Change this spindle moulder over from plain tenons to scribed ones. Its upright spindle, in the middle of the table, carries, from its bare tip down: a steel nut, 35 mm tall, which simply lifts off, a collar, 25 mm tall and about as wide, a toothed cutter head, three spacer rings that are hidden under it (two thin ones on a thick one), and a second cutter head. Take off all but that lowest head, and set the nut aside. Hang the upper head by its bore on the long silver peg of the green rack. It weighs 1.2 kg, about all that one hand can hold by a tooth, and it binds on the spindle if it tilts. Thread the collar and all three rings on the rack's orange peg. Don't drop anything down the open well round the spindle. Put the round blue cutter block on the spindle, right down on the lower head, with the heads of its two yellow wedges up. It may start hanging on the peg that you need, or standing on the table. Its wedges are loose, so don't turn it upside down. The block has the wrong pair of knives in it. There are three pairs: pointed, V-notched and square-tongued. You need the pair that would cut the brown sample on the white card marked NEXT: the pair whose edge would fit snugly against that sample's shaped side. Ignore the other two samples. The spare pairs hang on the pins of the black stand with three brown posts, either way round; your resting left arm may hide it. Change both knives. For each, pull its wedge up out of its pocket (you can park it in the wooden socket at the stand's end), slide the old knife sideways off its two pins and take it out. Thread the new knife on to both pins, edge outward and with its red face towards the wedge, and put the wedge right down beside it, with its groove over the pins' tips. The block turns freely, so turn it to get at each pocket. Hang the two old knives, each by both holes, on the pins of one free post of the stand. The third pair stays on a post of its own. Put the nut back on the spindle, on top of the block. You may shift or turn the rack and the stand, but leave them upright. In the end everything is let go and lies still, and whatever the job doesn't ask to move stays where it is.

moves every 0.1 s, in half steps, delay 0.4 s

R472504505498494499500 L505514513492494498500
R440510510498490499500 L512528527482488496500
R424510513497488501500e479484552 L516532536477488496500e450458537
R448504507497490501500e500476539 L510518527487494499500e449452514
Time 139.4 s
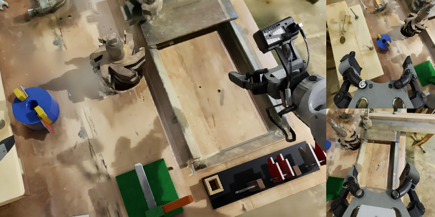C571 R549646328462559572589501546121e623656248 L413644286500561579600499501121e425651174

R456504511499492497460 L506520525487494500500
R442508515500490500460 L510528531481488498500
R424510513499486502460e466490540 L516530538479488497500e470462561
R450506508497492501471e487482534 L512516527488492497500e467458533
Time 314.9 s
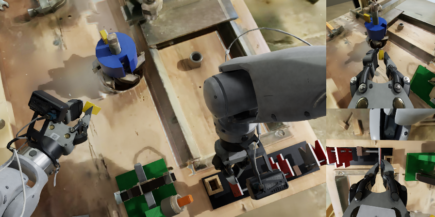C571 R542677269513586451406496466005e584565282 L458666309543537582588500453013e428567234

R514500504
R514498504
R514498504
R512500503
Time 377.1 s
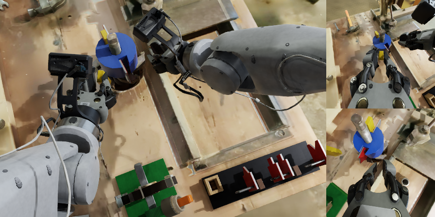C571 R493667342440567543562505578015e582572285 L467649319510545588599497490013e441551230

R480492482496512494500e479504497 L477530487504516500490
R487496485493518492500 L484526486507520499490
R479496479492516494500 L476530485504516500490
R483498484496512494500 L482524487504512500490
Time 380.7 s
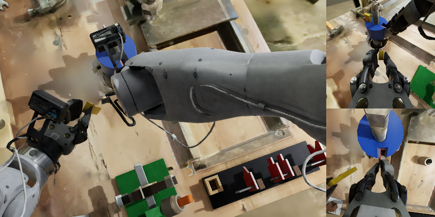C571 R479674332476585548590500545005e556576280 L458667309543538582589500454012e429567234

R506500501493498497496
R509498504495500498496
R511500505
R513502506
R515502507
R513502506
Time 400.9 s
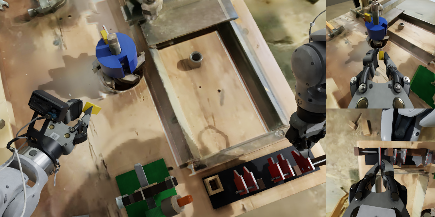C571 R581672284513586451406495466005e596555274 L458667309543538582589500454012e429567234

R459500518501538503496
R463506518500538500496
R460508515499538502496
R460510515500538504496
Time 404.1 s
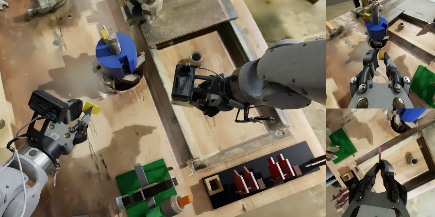C571 R517668313445582513519497598005e582551271 L458667309543538582589500454012e429567234

R451504511496536498496
R450502512496536498496e473518510
R451502511496534498496e473522512
R449502510496536498496
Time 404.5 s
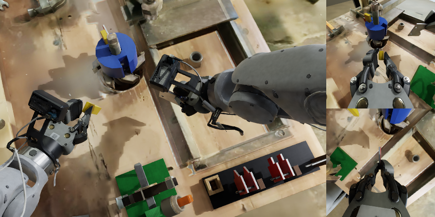C571 R509669315450583525545500589005e576551270 L458667309543538582589500454012e429567234

R448502512496536498496
R447502511498534499496
R450504512498534499496
R454504510496530498496
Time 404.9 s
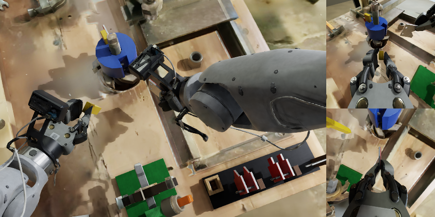C571 R500669319461585536568500573005e570555272 L458667309543538582589500454012e429567234

R464502508498520499496
R473506510500510500496e486526511
R483512512e495526515
R486512511
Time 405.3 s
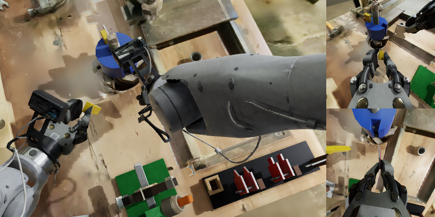C571 R492670321473586543585500553005e561559273 L458667309543538582589500454012e429567234

R491508511500502500496
R491506509
R492508507500502500496
R492508507e501520512
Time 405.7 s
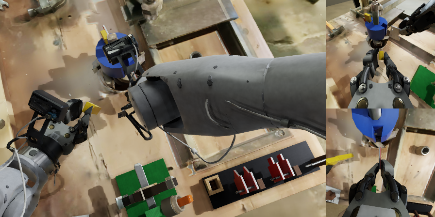C571 R487672323477587544588500547005e557564274 L458667309543538582589500454012e429567234

R491508509e502520514
R494504504
R498500504
hold
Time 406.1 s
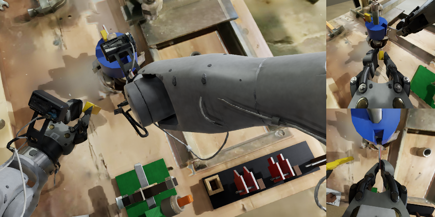C571 R486673325477587544589500546005e556566275 L458667309543538582589500454012e429567234

hold
hold
hold
hold
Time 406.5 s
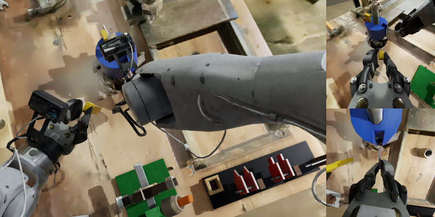C571 R485674326477587544589500546005e556569276 L458667309543538582589500454012e429567234

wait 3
R496498509
R493498516
R494498513
R495502511
R493502510
R493502510
R492502507e504514511
R493502510e504516511
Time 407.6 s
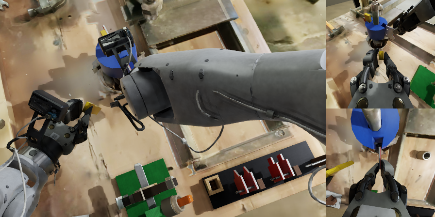C571 R484673328477587544589501545005e556569277 L458667309543538582589500454012e429567234

R492502507
R495502506
R497502503
hold
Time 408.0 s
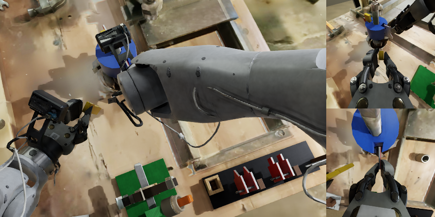C571 R483673331477587545589500546005e556571277 L458667309543538582589500454012e429567234

hold
hold
hold
hold
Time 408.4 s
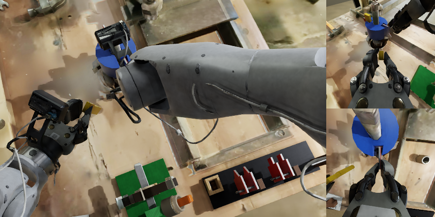C571 R482673332477587544589501545005e556573278 L458667309543538582589500454012e429567234

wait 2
R496500498
R495500498
R495500498
R495500496
R494500495
R493500497
R491500496500502500496e504512506
R492500494500504500496e503512508
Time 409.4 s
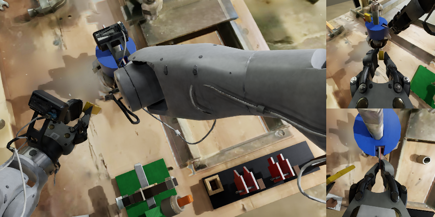C571 R481674332477587544589500546005e555573278 L458667309543538582589500454012e429567234

R490500493497506501496
R492500494
R493500497
R497500497
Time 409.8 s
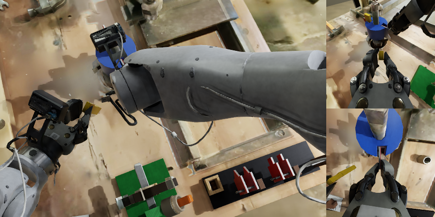C571 R480674331478587545589499545005e554574278 L458667309543538582589500454012e429567234

hold
hold
R497500497
R495500496
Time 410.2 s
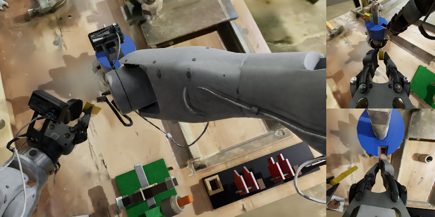C571 R479674331479587545590500543005e554575278 L458667309543538582589500454012e429567234

R497500497500500500514
R497500497500500500512
R498500499500500500509
hold
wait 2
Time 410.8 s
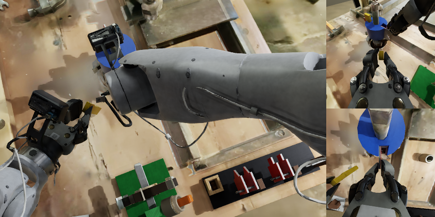C571 R479673330479587545590500543011e554575278 L458667309543538582589500454012e429567234

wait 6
R508474488
R515448476
R511446481501498503500
R517456506507486510500
R526462525511474514500
R539468540515472516500 L511476514497486501490
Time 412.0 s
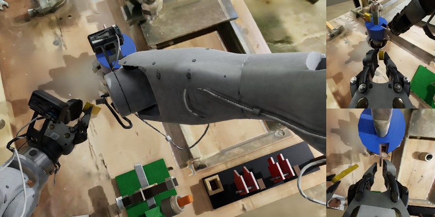C571 R480671328480587544590499543016e555573278 L458667309543538582589500454012e429567234

R541478541514472517500 L521454527494470499490
R540494538512472517500 L538434533494468499490
R541500541513472515500 L537436530492468498490
R541508541511472514500 L539434531492470498490e515458476
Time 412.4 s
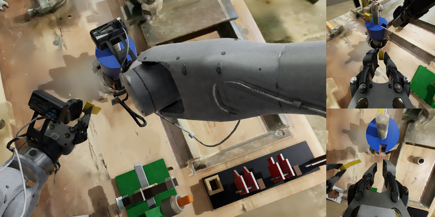C571 R482663330467582546584503555016e564566278 L457666309540539583590500456012e429566233

R541512541510472516500 L539436531494470499490e514466480
R541520541512472517500 L539438535495468498490
R540522542513472515500 L538448537492468498490
R538526542511472514500 L541458545494468499490
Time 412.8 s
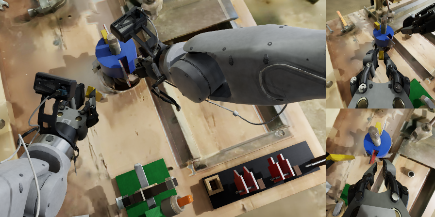C571 R488661337447573544568505573016e576565281 L461656315519544588598498480012e434556230

R535526543512474517500e537558526 L540464551494468499490
R536528545512474517500e531566523 L543482555492470498490
R535526540510476516500 L540492556494472499490e551526547
R523518531507486508500 L529500537496482500490e537522535
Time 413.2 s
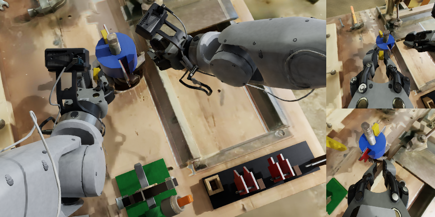C571 R494664344430562536549504587016e584571285 L467646322496550587600498506012e439552230

R511510514 L525504531496486498490
L517504530496484500490
L522502530496484500490
L518504524496486498490e554504516
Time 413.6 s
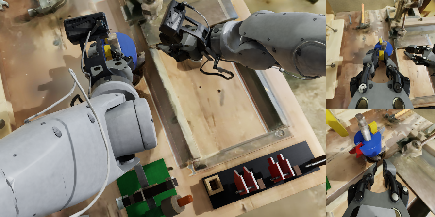C571 R499668351418551526531500595016e588582288 L473642332478554581596499527012e449554237

L514504517498492499490e553496509
L506504511
L501506507
L501512503500498500490
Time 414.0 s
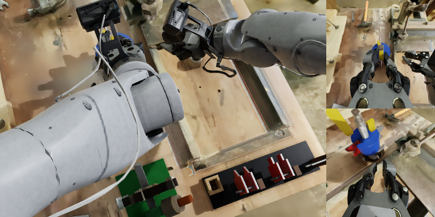C571 R500669352418551526530500595016e588584289 L476643338469556576592499538012e456557241

L501516503e524502505
L501516503e527500504
L498510504499498502490
L498502504
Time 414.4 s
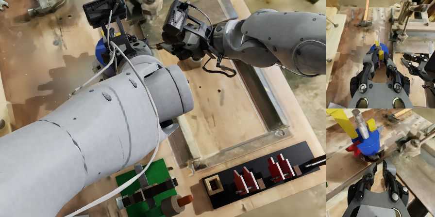C571 R500669352418551526530500595016e588584289 L477644340467556575591500541012e462557243

hold
L501504498
hold
hold
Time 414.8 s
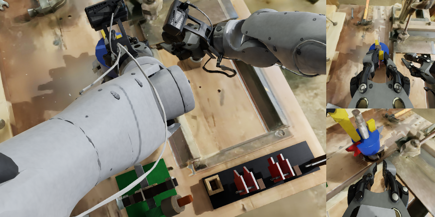C571 R500669352418551526530500595016e588584289 L477646340466557575591500542012e465558244

hold
hold
L500502500498500499490
L500504500496498498490
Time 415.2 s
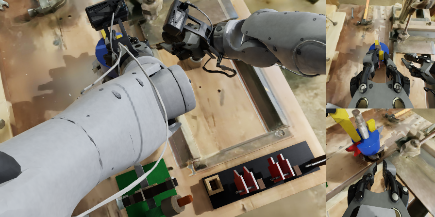C571 R500669352418551526530500595016e588584289 L478646340466557575591500542012e465558244

L497504501495498498490
L500506500495500498490
L499508502
L499510502e510504502
L500512500e512504503
L500510500
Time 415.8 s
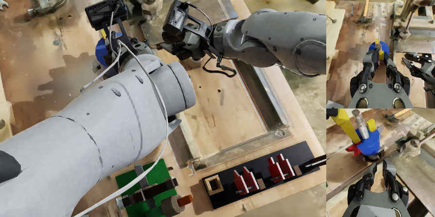C571 R500669352418551526530500595016e588584289 L478647340466560573590500543012e466558244

L499510502
L500512500
L502512501
L502514501
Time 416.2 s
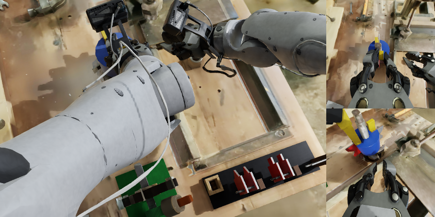C571 R500669352418551526530500595016e588584289 L477649340466560572590500543012e467559244

L502514501
L500512500
L500512500
L500512500
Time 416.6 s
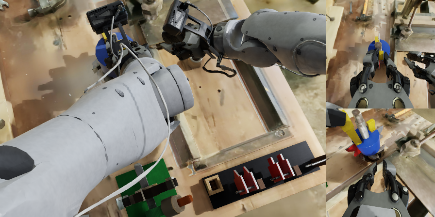C571 R500669352418551526530500595016e588584289 L477652340466560572590500543012e467560245

L502514501
L502512501
L502512501
L500512500
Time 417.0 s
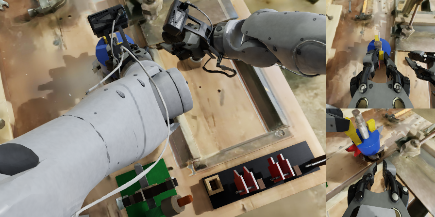C571 R500669352418551526530500595016e588584289 L477654340466560572590500543012e467562246

L500514500
L500514500
L502512501
L502512501e490516507
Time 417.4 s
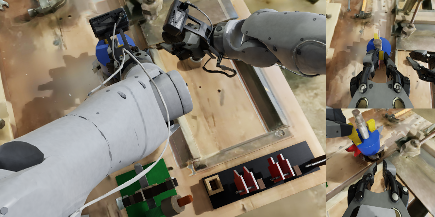C571 R500669352418551526530500595016e588584289 L477657340466560572590500543012e467563247

L502512501e489516506
L500512500
L499510502
L499510502
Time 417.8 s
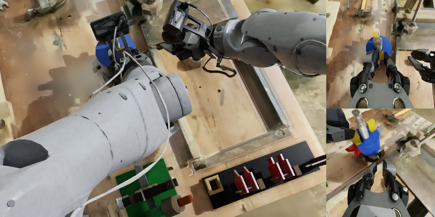C571 R500669352418551526530500595016e588584289 L477659340466560572590501543012e467565248

L501512503
L501512503
L502512501
L500506500
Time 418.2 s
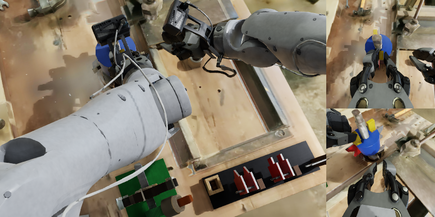C571 R500669352418551526530500595016e588584289 L477662340466560572590500543012e466567249

L500504500
hold
hold
hold
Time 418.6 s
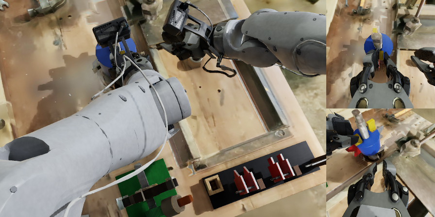C571 R500669352418551526530500595016e588584289 L477663340466560572590500543012e466569249

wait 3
R527512493498512499511 L501502498500500500514
R555524486499522497511 L501502498500500500514
R552524482497520497507 L501502498498500499512
R551522484495520498511
R558524483497524497511
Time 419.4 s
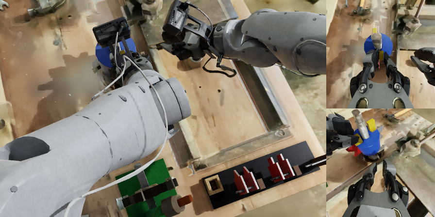C571 R501669352418550527531500595017e589583289 L477663340466560572590500543013e466569250

R553524485497520497507
R550524481496520498512 L508478482
R560524484497526497511 L517458464
R550526481495520496507 L517462468
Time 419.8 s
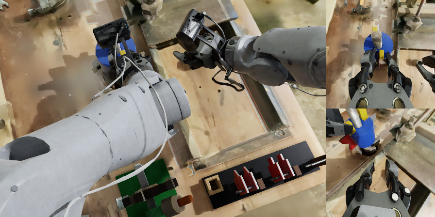C571 R511673350424552539546500589032e595580288 L477664340466561572590500543025e466568249

R549524485496520498512e534508493 L499474473506512501500
R557528486497524497511e538512493 L483480470511524501500
R547526484495520498507 L478488472506518501500
R509534504496510498500 L471492476506520501500
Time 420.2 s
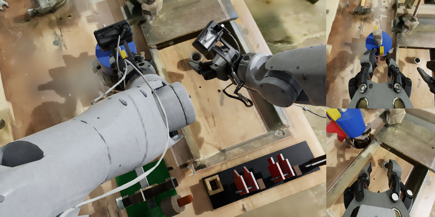C571 R522678347433555549559500581046e601580286 L479660336466560572590500543025e465564247

R483544527498506499500 L471492478511530501500
R482534520 L456496471512532503500e435488475
R491516505 L459496470513532501500e435492475
R498504499 L459498470512530499500
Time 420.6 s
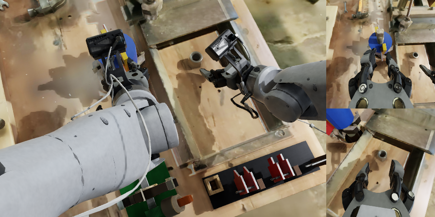C571 R531683346441557557570500572057e606581285 L478656331477556580595498530025e459559243

L456498471511530501500
L456496471513532501500
L454496470513530501500
L457498474510526502500
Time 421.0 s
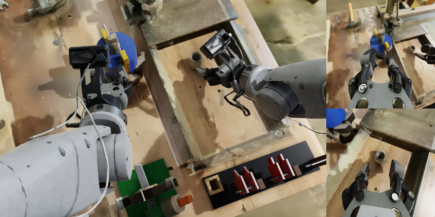C571 R529688349442557558571501570058e603586287 L472655326497548588600496505025e448556239

L463498479510524502500e460510482
L469496486508520502500e463512485
L477500492504508500500
L485500493504506500500
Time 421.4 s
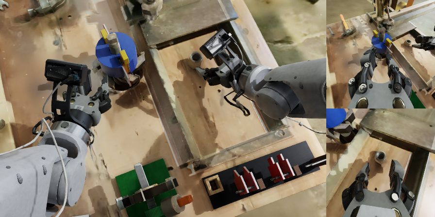C571 R529688349442557558571501570058e603586287 L465654321519539590598497481025e441556235

L488502492504510500500
L484502493502510501500
L485502493502508501500
L485498493504508500500
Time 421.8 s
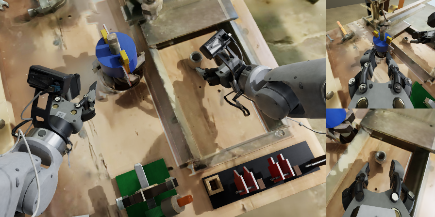C571 R529688349442557558571501571058e603586287 L461653318530535589595499469025e435557232

L486500492504510500500
L487502494502506501500
L492502498
hold
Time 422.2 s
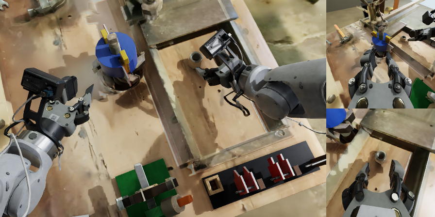C571 R529688349442557558571501571058e603586287 L459652316536532587593499462025e434558232

hold
hold
R488512512
R476524524
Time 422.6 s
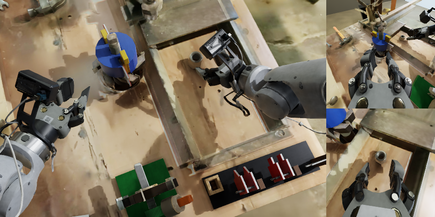C571 R529688349442557558571501571058e602586288 L457652316539531587591500459025e432559232

R467530529
R466530531
R480518519500500500460
R492506507502500501460
R499500502500500500460
R500502500500500500460
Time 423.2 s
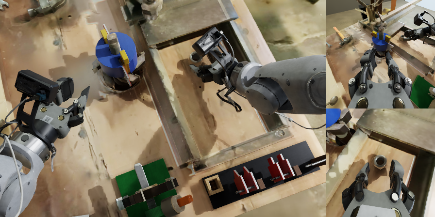C571 R525691353442557558571501570058e598590289 L457652316539531587591500459025e432559231

R500500500500500500460
R500500500500500500460
R500456500
R500410500
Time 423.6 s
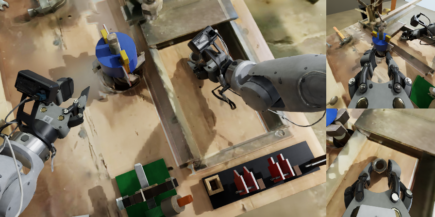C571 R523694355442557558571501570042e596592290 L457652316539531587591500459025e432559231

R482380505503502503490
R467382505503502508490
R438396496502500510490e510462487
R423408496501500512490e497476492
R409414492501500512490
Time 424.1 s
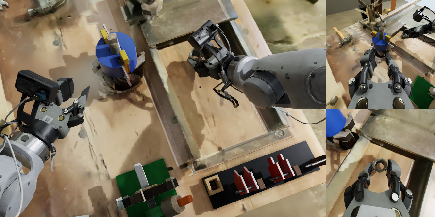C571 R522684354443559557571501570042e598586288 L457652316539531587591500459025e432559231

R410420490503500508490
R405420487
R404422489
R400424492503500499490
